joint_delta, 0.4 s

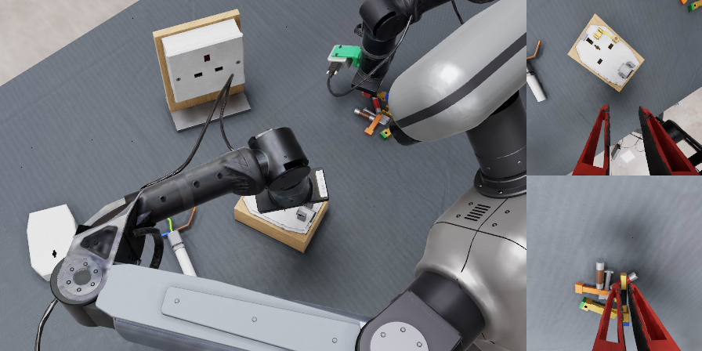R joints 23 139 -69 -21 -87 50, 414 -243 49, 3 -7 -100, 38 -92 8, 7. L joints -40 145 -36 12 78 -76, 288 99 187, 7 -26 -96, -57 -81 17, 30. Camera -28 461 1132, 36 -33 -87, -68 -73 0

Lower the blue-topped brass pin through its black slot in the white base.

R500500500500500500493 L469599370569425712501
